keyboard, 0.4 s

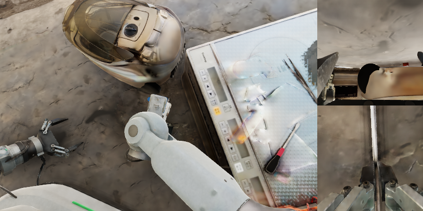R -48 841 134, 6 98 20, 96 0 -27, 6. L -346 831 119, 63 64 44, -58 0 82, 101. Camera 864, -7 97 24, 100 7 0

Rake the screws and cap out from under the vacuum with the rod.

R> a1 r22 s3 x6 L> w1
